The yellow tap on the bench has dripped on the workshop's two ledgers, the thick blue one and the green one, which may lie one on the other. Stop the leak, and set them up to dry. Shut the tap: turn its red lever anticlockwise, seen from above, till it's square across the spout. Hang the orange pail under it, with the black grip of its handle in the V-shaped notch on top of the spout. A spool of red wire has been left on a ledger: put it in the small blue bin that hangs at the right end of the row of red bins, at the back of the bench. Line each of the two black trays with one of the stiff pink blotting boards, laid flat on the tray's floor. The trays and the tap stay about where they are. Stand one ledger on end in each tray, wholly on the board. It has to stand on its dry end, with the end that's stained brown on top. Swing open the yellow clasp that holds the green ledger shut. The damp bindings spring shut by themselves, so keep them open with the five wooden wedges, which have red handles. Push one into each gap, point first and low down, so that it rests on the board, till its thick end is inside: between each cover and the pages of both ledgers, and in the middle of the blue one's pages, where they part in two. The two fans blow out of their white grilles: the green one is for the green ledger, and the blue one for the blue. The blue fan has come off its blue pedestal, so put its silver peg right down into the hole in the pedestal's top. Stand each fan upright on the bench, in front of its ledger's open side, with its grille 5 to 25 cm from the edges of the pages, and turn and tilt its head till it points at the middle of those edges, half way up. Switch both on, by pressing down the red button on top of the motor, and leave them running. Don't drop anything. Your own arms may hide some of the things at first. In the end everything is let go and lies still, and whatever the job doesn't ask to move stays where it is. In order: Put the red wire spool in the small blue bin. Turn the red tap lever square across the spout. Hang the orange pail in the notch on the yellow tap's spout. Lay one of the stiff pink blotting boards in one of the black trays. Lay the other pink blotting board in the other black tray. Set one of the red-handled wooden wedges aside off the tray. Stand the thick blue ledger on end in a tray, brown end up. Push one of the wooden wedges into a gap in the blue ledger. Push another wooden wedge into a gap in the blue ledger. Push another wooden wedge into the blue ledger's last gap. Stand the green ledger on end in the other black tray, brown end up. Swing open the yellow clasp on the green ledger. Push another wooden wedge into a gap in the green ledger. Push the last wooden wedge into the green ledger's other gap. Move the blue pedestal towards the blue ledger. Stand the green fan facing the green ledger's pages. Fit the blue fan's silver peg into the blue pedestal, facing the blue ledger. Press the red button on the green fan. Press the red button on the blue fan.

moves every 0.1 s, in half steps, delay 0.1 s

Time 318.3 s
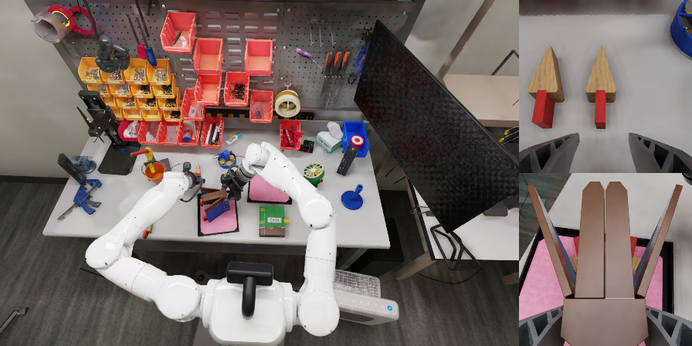C557 R460769394443581484472499596044e548702342 L421782426504580560600500493034e378720314

L496502500
L496502500
L496500500
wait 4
L499516513
L499532525
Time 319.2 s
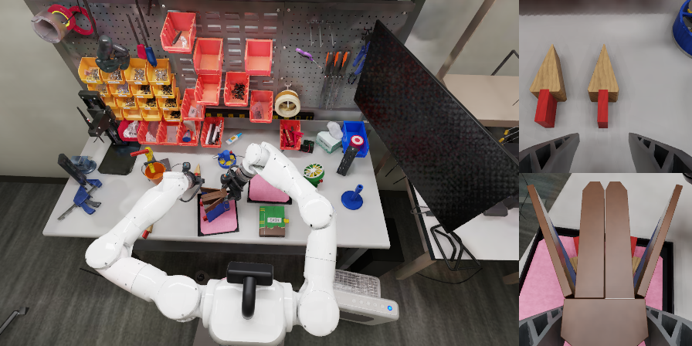C557 R460769394443581484472499596044e548702342 L420783425504580560600500493034e378721314

L502550532
L501558536
L501548529
L502536520
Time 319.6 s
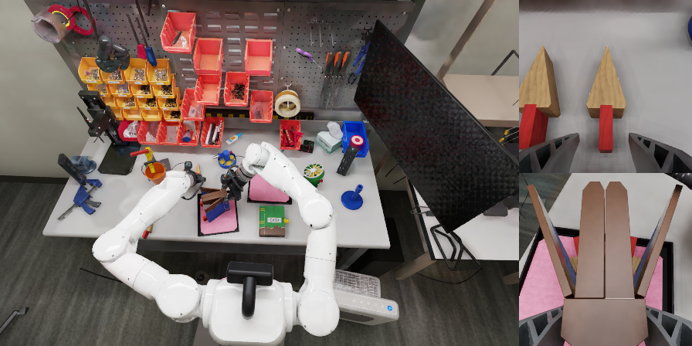C557 R460769394443581484472499596044e548702342 L420790432504579561600500494034e380722318

L503518511500500500466
L503510502500502500466
L503502499500502500479
L501502498500500500491
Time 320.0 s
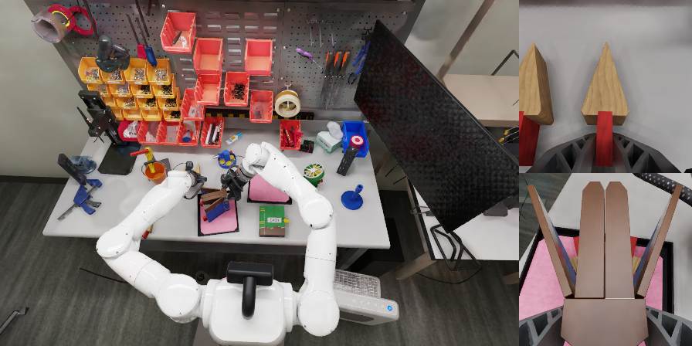C557 R460769394443581484472499596044e548702342 L420794435504579561600500493010e382723321

L500502500500500500491
L501502498500500500491
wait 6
L500478500
L501454498
L498420487510512495491
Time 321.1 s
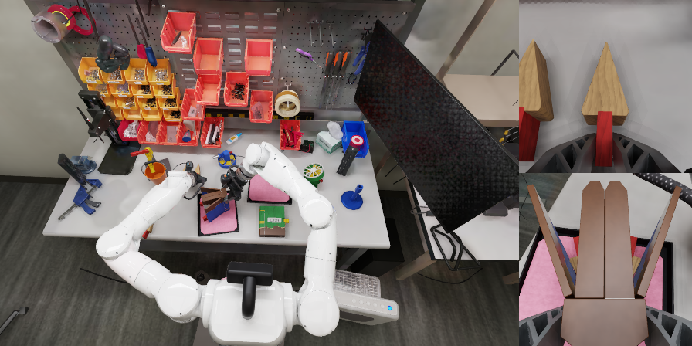C557 R460769394443581484472499596044e548702342 L420793434504580560600500493010e381723319

L496396476521522489491
L486402451526530488491
L492410436527538486491
L489434418521542492491
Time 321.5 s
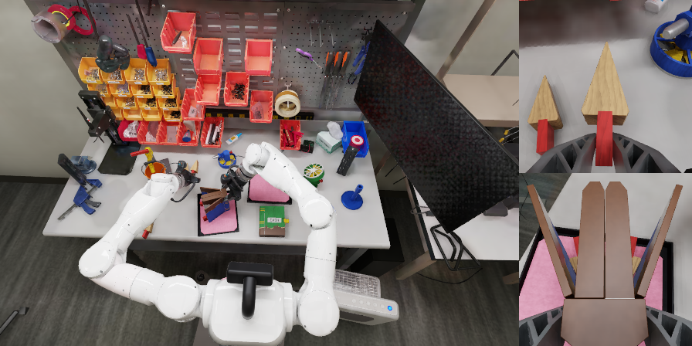C557 R460769394443581484472499596044e548702342 L419776426521571567597495475010e374721304

L489448411517544499491
L489482399509546505491
L484504393502546508491
L481532390494544513491
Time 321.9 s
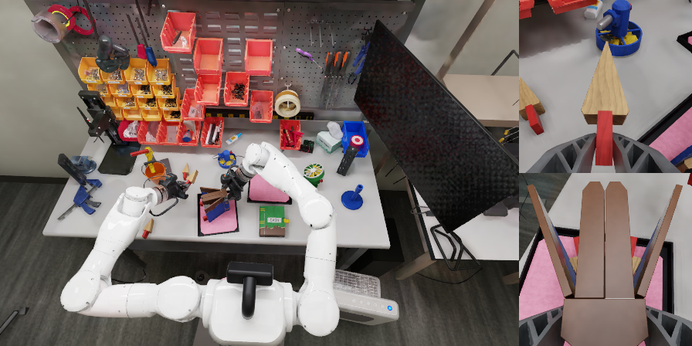C557 R460769394443581484472499596044e548702342 L418770406544565562583498444010e370720284

L477548392491540515491
L478562399486536515491
L476568405483532516491
L486558428487524513491e502482489
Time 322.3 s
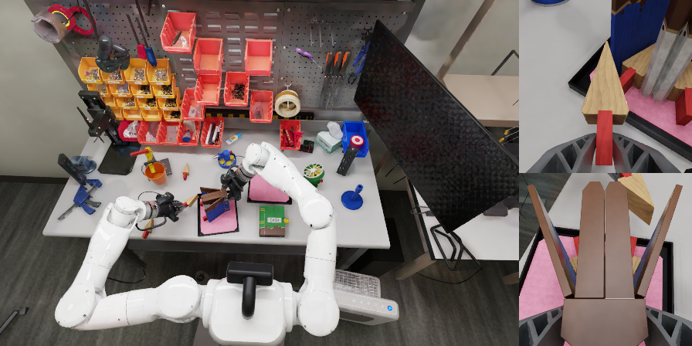C557 R460769394443581484472499596044e548702342 L415781384552574542562500422010e370719275

L497548449489518510491e502482497
L519532477494510506491
L535518500
L529506506
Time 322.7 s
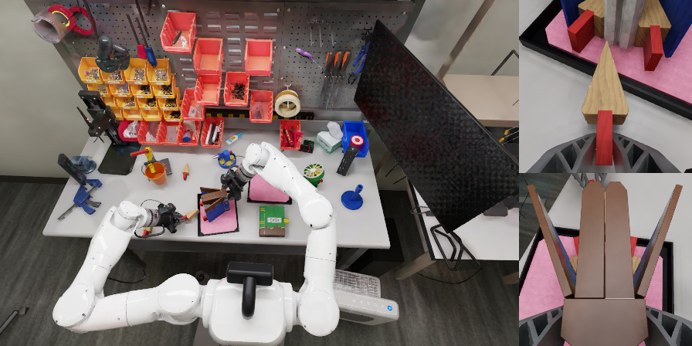C557 R460769394443581484472499596044e548702342 L414789375551580532554499416010e371717274

L511502502
hold
hold
L501498503
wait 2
L503498502
R500498500 L507498504502502501491
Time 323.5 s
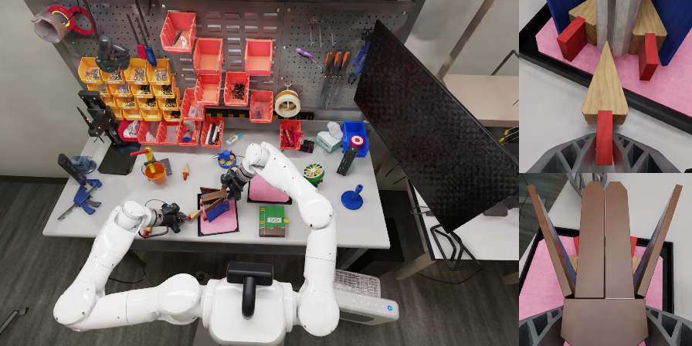C557 R460769394443581484472499596044e548702342 L418790376551580532554499416010e370717275

R500496500 L510498504
R500496500 L510500504
R500496500 L510500504
R499496502 L511500502
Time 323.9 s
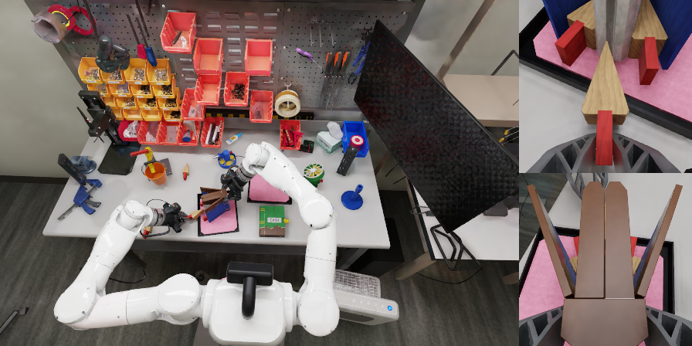C557 R460769393443581484472500596044e548702342 L419790377551580532553499415010e370718276

R499496502 L506500501
R497496501
R497496501 L503498502
R497496501 L505498503
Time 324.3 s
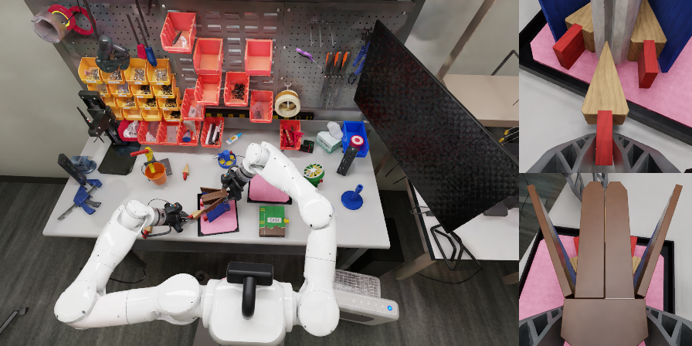C557 R460769393444581484472500596044e548702342 L420790377551580531553499415010e370718276

L506498501
L508498503
L508498503
L508498503
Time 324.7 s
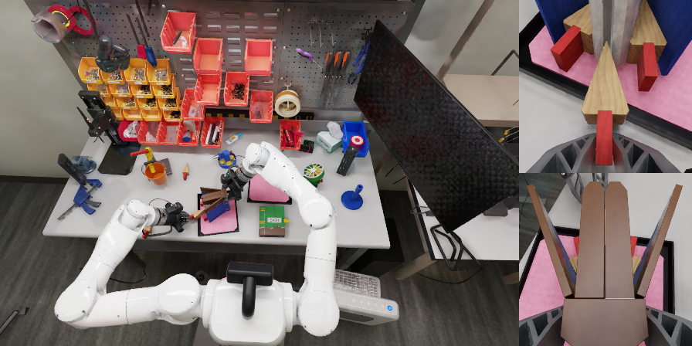C557 R460769393444581484472500596044e547702342 L421790377551580531553499415010e370718277

L511498502
L512498503
L513498501
L516498501
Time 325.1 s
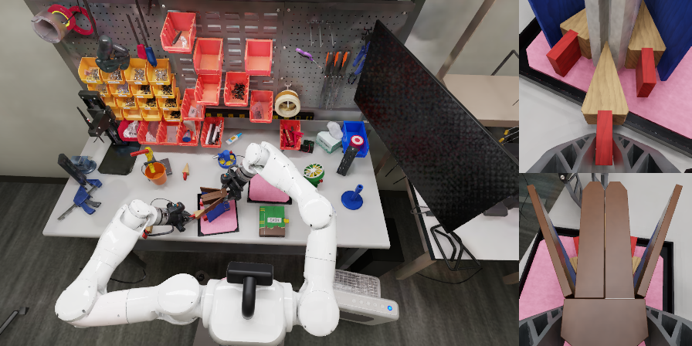C557 R460768393444581484472500596044e547702342 L423790377551580532553499415010e370718277

L523498500
L528498501
Re495490497 L528498501
Re495490497 L524498503
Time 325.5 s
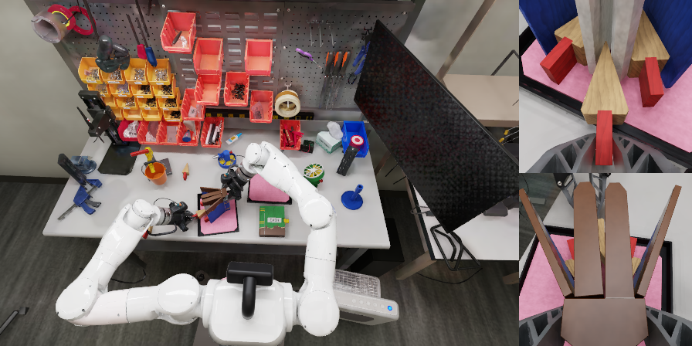C557 R460768394444581484472499596044e547702342 L425790378551580532554500416010e370718278

L525498506
L525498506
L525498506
L525496506
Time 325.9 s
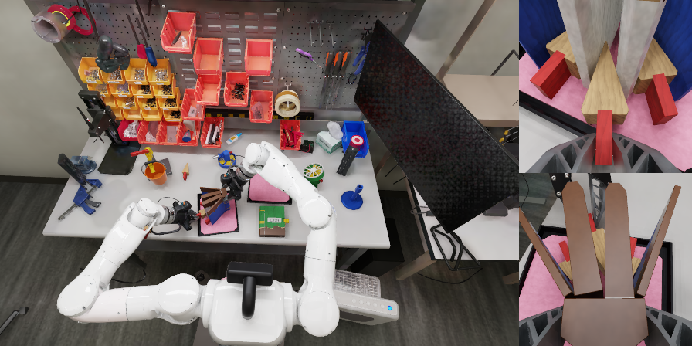C557 R460768394444581484472499596044e547701342 L429791379551580532554500416010e370719280

L525498506
L525498506
L525500506
L523502505
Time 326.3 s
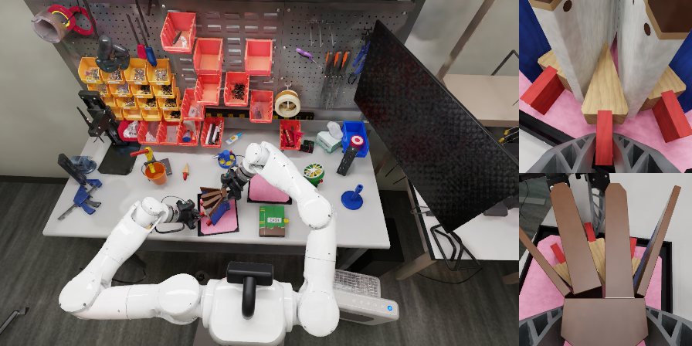C557 R460768394443581484472499596044e547700342 L433791380551580532554500416010e370719283

L515500502
R500502500 L512502503
L514502504
R500504500 L514502504
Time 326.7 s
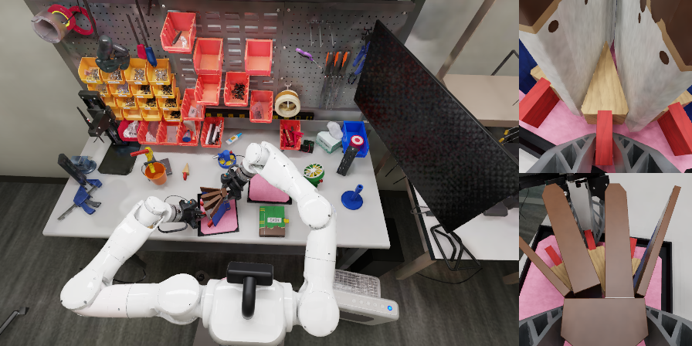C557 R460768394443581484472499596044e547700342 L435791381551580532553500415010e370720285

R501504498 L512506503
R501506498 L512510503
R501506498 L509508501500502500514
R501506498 L506504499500502500513
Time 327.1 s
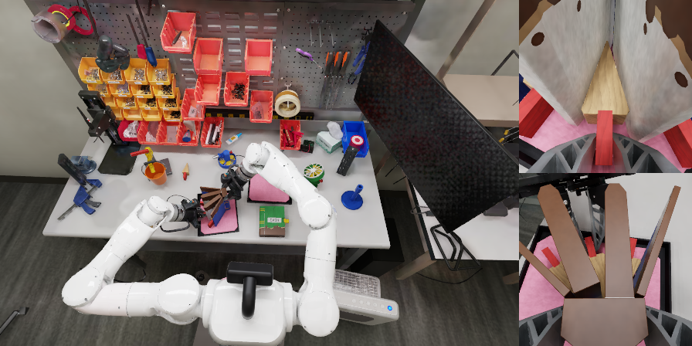C557 R460768394443581484472499596044e547700342 L438792382551580532553500415010e370720286

R501506498 L504502498500502500510
R503506499
R503504499
R503504499
R502504501
R502504501
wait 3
R500502500500500500525 L490484494
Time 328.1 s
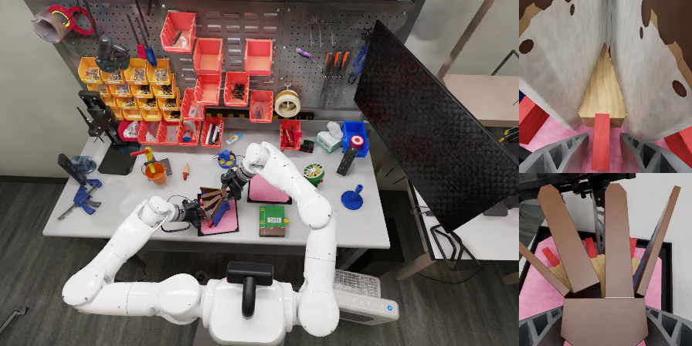C557 R460768394443581484472499596044e547701342 L438792382551580532552500415021e370720287

R500502500500500500525 L480470487
R500502500500500500521 L471448489
L471436489
R511476505 L482438498
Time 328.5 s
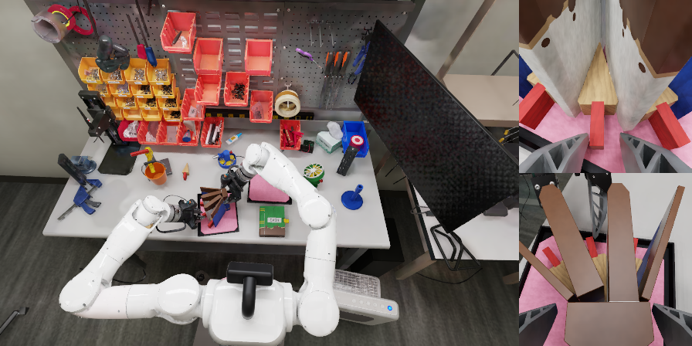C557 R460769393443580483472500596067e547701342 L435786379552580530552499414021e370719283

R521454508 L491450504
R529422513 L497470505
R531400514 L497486505
R547410519500514500511 L496496502
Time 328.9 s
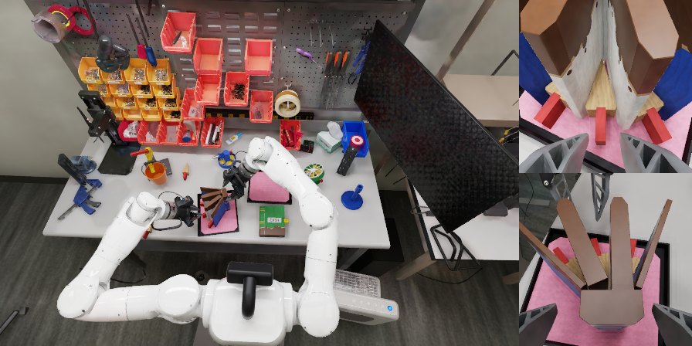C557 R464759394444581483471501596067e548697341 L434779378552580531552499414021e370719281

R558430524499528497511 L496496502
R565468524498540496507 L496496502
R562496524496548495500 L498498503
R556520520494550494500
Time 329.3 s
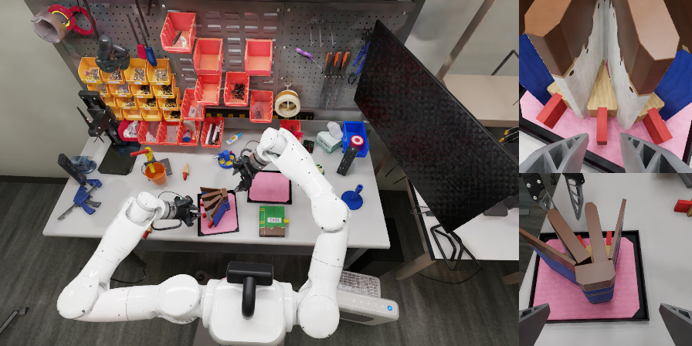C557 R475748399443582495494502600077e556691336 L433778379552580531552500415021e370719281

R543526517494550494500
R538528511494548494500
R532528508496548495500
R530528505496550495500
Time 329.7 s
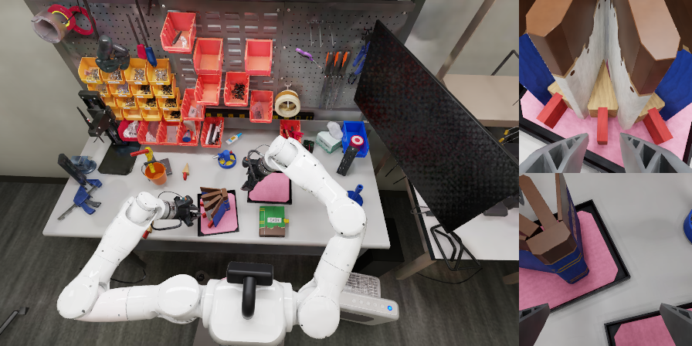C557 R485754404449585513532505595077e568690332 L433778379552580531552500415021e370719281

R529532499494550494500
R528534493493548496500e526502485
R530536490493548496500e514480481
R542538489495550492500
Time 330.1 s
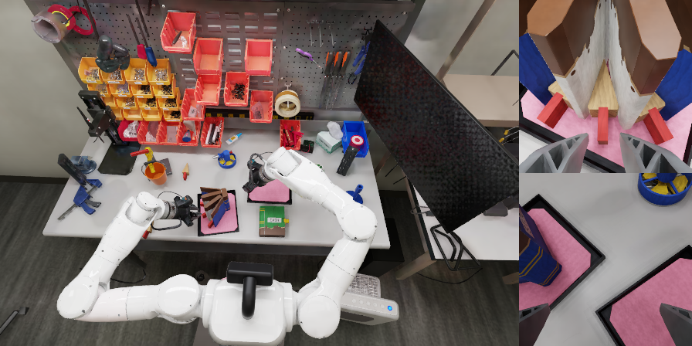C557 R491761405459587527564507577077e574692329 L433778379552580531552500415021e370719281

R544538482495550492500
R545538476494550491500
R547540473494550491500e486456477
R549540467494550491500e485464482
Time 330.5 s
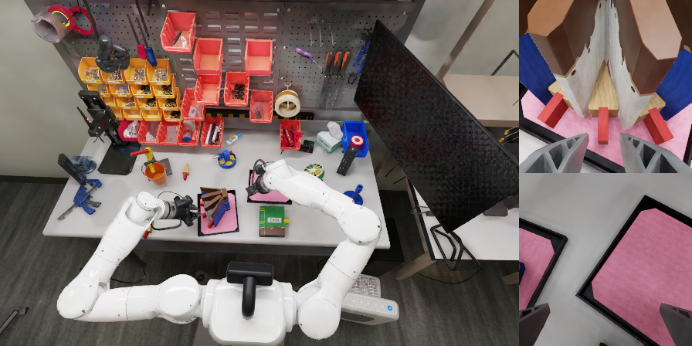C557 R499769402474590536588506547077e574686325 L433778379551580531552500415021e370719281

R553540464495552490500
R545538465495548492500
R541536464495544492500
R533528473496534495500e513526513
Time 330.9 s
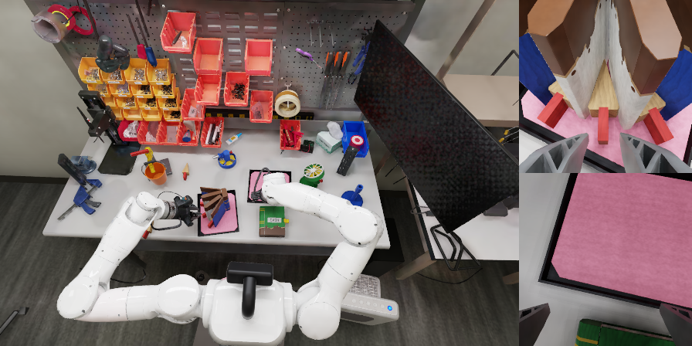C557 R507775396491592539599503517077e572681323 L433778379551580531552500415021e370719281

R523520479496522495500e522540518
R507512488497510501500
R497504493
hold
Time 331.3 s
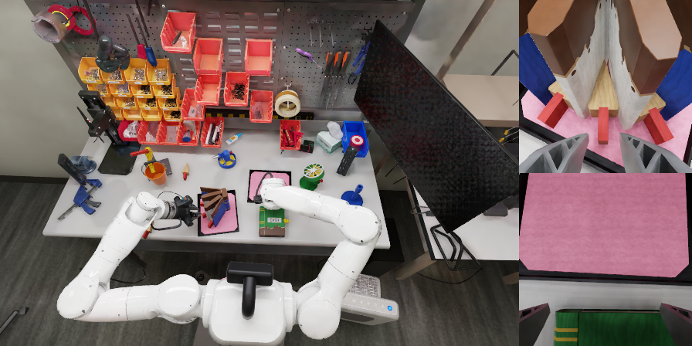C557 R512780392501593538600499499077e574685326 L433778379551580531552500415021e370719281

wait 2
R502520508499502502500
R504542517
R507552519e508554529
R506552518e511562528
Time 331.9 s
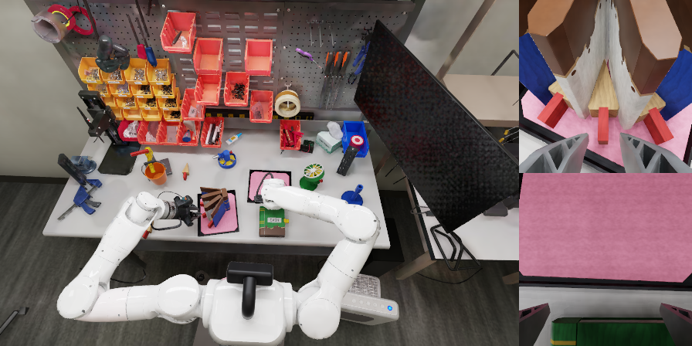C557 R512785394500592538600500498077e574688327 L433778379551580531552500415021e370719281

R501542510
R500532504
R499516494
R500508481497500498500e515530502
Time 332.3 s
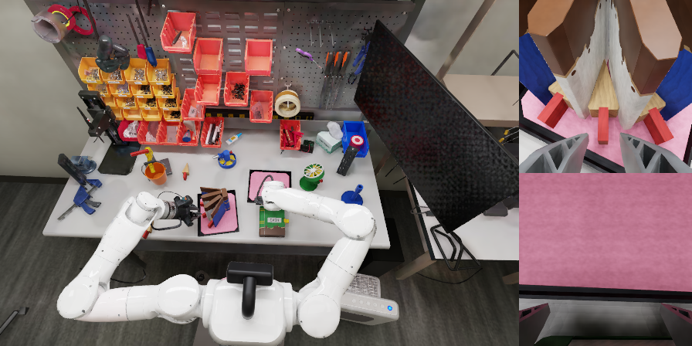C557 R513792396500593538600501498077e575696331 L433778379551580531552500415021e370719281

R497502475493494500500e520534503
R490500475489490503500
R490500470490488501500
R490502466493488500500
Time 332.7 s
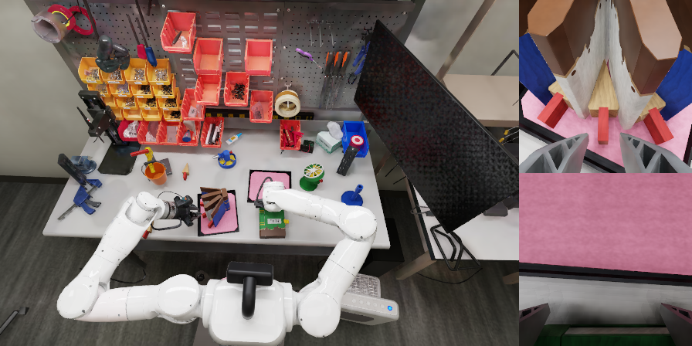C557 R512792393499594534600500501077e578700331 L433778379551580531552500415021e370719281

R490502463496486500500e519522495
R489502460498484499500e522526495
R489504460497484501500
R490504459497484501500
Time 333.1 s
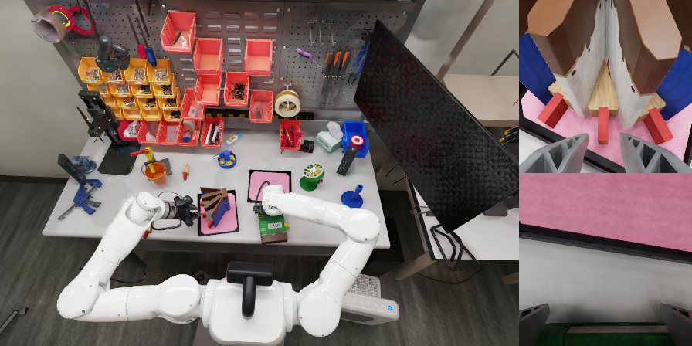C557 R510792385496595531599500512077e581703330 L433778379551580531552500415021e370719281

R494502464500486500500
R495500462500486500500
R498500477500490500500e513512494
R499500490e507512500
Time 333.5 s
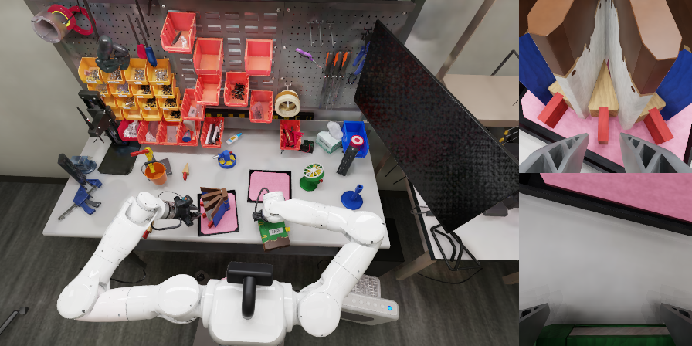C557 R509792379493595530598500522077e584703328 L433778379551580531552500415021e370719281

hold
hold
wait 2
R499484509
R497466517
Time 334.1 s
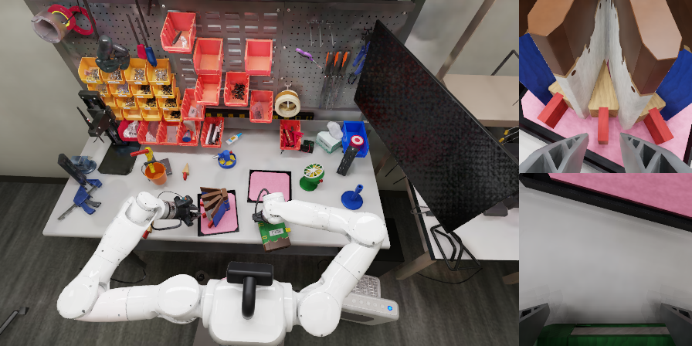C557 R509792378493595530597500523077e585704327 L433778379551580531552500415021e370719281

R501436514501502506500
R504420505503504511500
R518434490504508524484
R527458472504510535484e588538415
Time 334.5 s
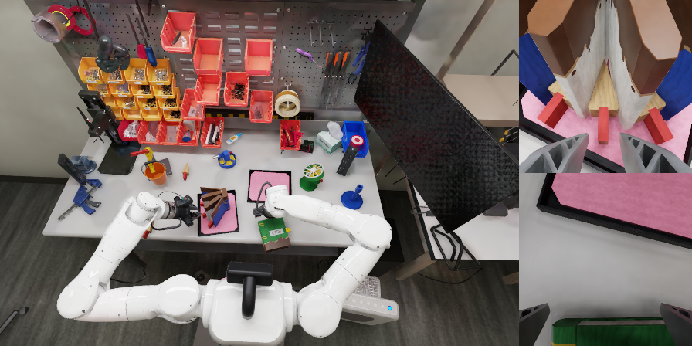C557 R509781379487594530598506521075e589702322 L433778379551580531552500415021e370719281

R537472459504514543490e601562386
R538472453504514547500
R539474451504514547500
R540476454504516547500
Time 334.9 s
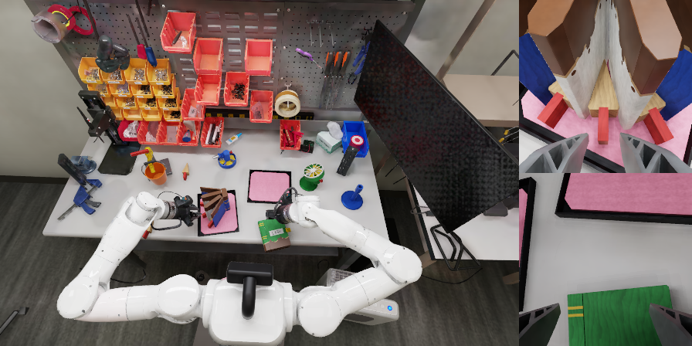C557 R517774371462586535593535513062e606712299 L433778379551580531552500415021e370719281

R537480452504516547500
R536482454504516547500
R533488454501516548500
R531492453499518547500
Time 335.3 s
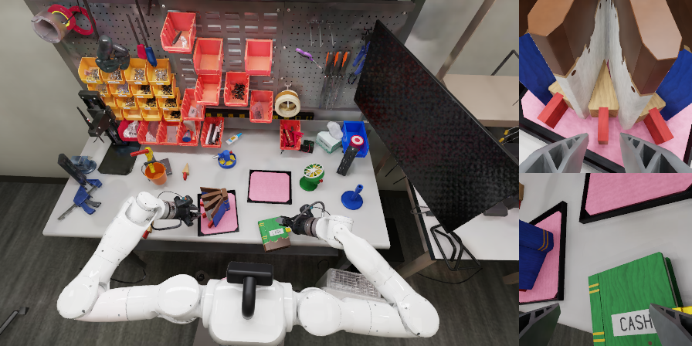C557 R524769362440568543576564506062e611724266 L433778379551580531552500415021e370719281

R530494455499518547500
R526496455499518547500
R525502456498520548500e445502395
R522502457498520548500e446492413
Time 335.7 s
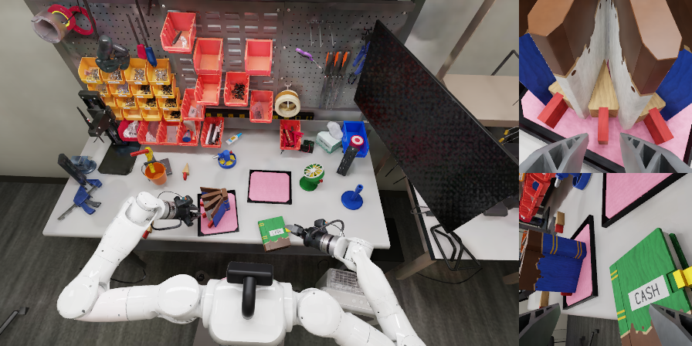C557 R529767353426544551551586499062e602731240 L433778379551580531552500415021e370719281

R523510455497520547500
R521510459497520547500
R505524458499522544500e452496449
R493536458502526543500e455494456
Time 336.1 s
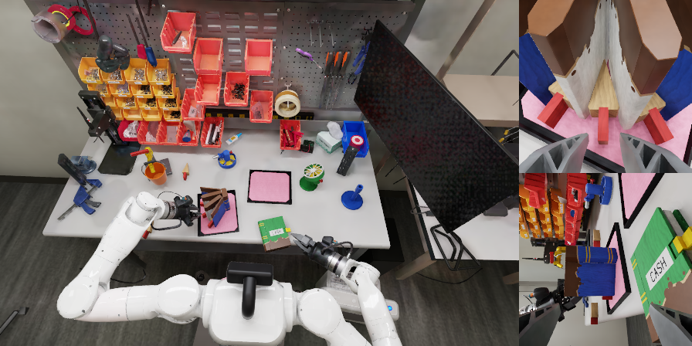C557 R533768345423522560523597494062e592731226 L433778379551580531552500415021e370719281

R460566454503528533500
R438586459505532522500
R423580469506526513500
R422576478504522505500e463548487
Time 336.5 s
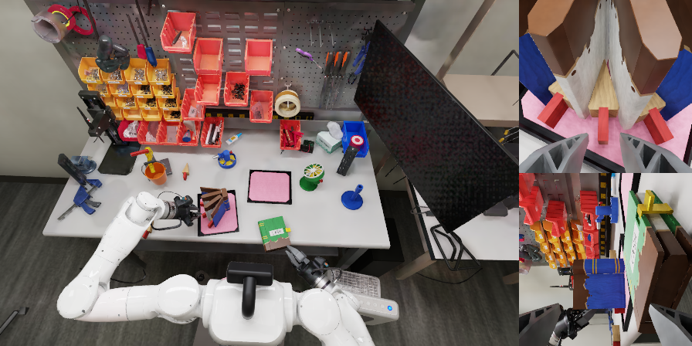C557 R525782336436503577501600497062e581734217 L433778379551580531552500415021e370719281

R438556485503518502500e473540495
R454540488503512502500
R477520495
R491506499
